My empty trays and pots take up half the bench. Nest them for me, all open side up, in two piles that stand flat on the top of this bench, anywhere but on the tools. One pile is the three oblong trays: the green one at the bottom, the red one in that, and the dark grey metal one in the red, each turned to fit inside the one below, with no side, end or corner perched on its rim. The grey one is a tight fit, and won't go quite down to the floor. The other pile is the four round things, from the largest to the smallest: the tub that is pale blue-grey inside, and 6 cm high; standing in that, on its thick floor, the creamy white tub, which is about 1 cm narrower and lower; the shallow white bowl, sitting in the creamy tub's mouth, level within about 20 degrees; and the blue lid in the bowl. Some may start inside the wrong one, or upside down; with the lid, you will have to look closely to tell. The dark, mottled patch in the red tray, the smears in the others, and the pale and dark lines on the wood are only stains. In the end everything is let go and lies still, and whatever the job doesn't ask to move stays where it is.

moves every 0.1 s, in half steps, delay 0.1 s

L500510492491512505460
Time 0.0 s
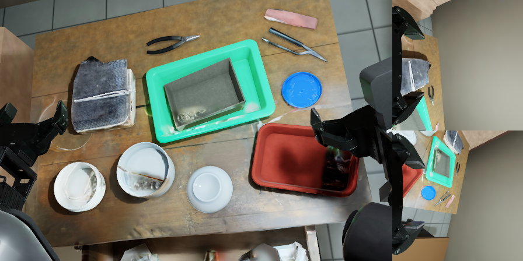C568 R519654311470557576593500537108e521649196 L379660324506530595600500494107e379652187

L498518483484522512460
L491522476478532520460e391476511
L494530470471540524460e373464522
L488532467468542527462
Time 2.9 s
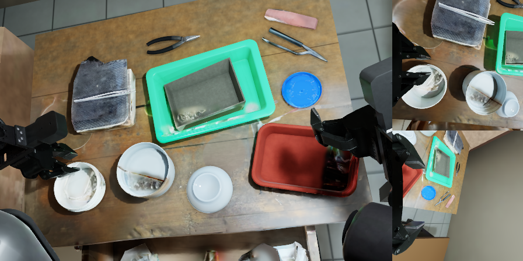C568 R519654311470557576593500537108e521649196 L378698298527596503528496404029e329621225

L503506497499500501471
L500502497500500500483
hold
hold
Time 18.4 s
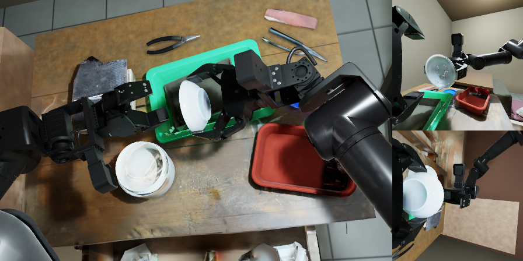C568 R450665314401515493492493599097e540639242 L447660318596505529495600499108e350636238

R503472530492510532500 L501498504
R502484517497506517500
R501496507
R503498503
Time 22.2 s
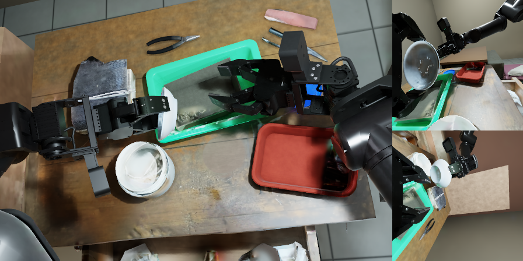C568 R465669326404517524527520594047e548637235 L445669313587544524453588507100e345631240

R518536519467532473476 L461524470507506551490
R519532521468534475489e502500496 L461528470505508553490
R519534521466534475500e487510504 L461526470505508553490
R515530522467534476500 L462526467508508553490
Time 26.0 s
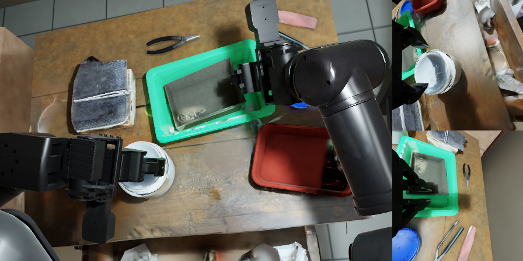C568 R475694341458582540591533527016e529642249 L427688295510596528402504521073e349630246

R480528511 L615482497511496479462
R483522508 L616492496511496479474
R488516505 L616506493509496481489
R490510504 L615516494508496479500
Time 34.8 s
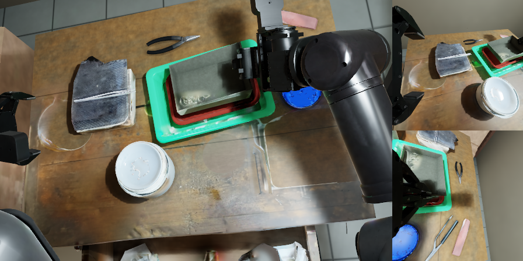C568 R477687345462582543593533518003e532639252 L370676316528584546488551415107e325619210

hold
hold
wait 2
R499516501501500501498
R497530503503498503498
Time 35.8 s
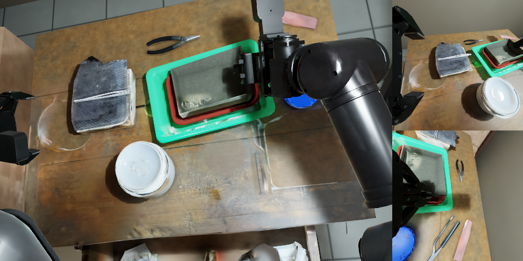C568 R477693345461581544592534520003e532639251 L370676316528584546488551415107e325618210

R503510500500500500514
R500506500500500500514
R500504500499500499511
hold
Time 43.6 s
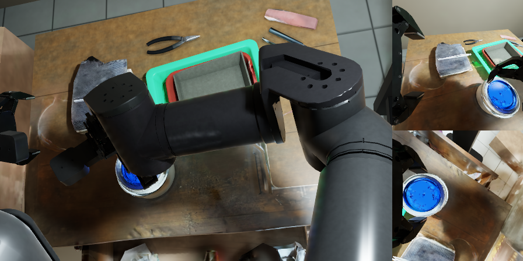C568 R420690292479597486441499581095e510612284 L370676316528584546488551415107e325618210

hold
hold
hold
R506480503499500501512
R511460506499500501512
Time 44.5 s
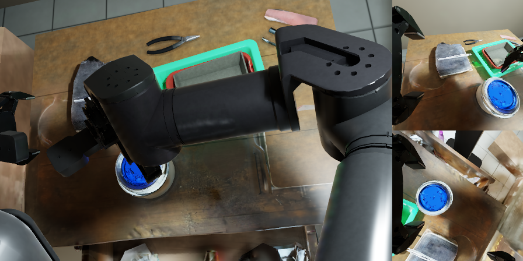C568 R426678294480597484440501580107e515606286 L370676316528584546488551415107e325618210

R514470512
R503488506
R500496500
hold
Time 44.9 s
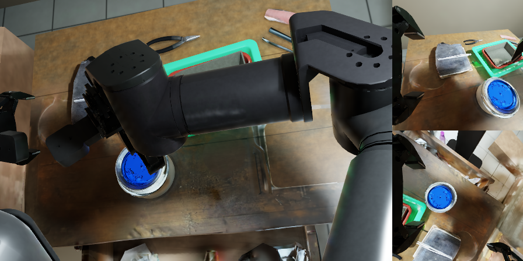C568 R428673296479597485440500580107e519603286 L370676316528584546488551415107e325618210

hold
hold
hold
hold
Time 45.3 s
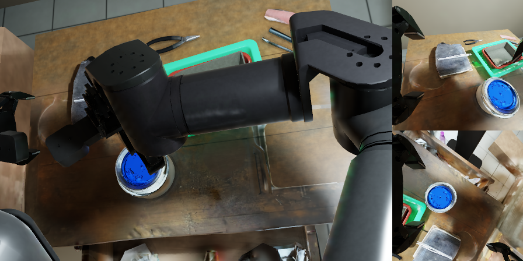C568 R428673296479597485440500580107e519603286 L370676316528584546488551415107e325618210

hold
hold
hold
hold
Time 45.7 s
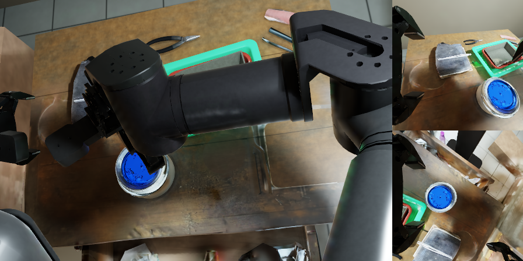C568 R428673296479597485441500580107e519603286 L370676316528584546488551415107e325618210

hold
hold
hold
hold
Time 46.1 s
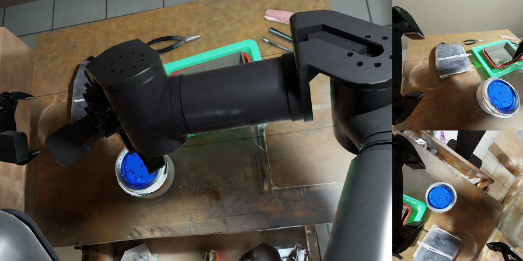C568 R428673296479597485441500580107e519603286 L370676316528584546488551415107e325618210

done
